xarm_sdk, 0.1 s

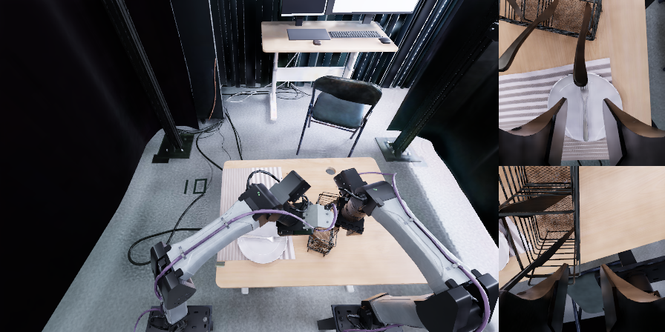R 239 -242 167, 19 -10 -98, -36 -93 3, 35. L 226 -70 237, 3 -60 -80, -98 14 -15, 38. Camera -42 60 878, 62 1 -78, 0 -100 -2
right.set_servo_cartesian([239.2, -241.6, 167.3, 178.4, -12.2, -21.0])
right.set_gripper_position(342)
left.set_servo_cartesian([225.9, -70.1, 236.8, -169.3, -35.8, -104.7])
left.set_gripper_position(374)

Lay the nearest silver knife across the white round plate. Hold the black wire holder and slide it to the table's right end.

right.set_servo_cartesian([252.1, -242.4, 148.6, 179.9, -13.8, -20.9])
right.set_gripper_position(292)
left.set_servo_cartesian([229.4, -83.7, 221.5, -169.3, -33.2, -103.3])
left.set_gripper_position(332)
